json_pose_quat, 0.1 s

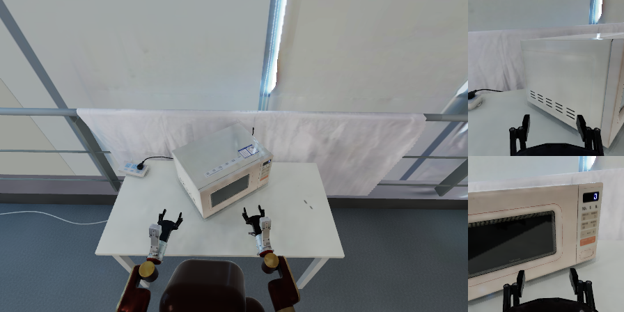R 540 -146 137, 97 22 -1, 22 -97 -4, 68. L 504 238 151, 99 -17 0, -17 -98 -6, 71. Camera -52 -39 1168, 68 -1 -74, 0 -100 2
{"right": {"position": [0.540, -0.146, 0.137], "rotation": [0.093, -0.709, -0.065, -0.696], "gripper": 0.068}, "left": {"position": [0.504, 0.238, 0.151], "rotation": [0.039, 0.703, -0.083, 0.705], "gripper": 0.071}}

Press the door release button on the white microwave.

{"right": {"position": [0.577, -0.166, 0.125], "rotation": [0.143, -0.735, 0.016, -0.663], "gripper": 0.048}, "left": {"position": [0.490, 0.240, 0.192], "rotation": [0.009, 0.663, -0.195, 0.723], "gripper": 0.063}}
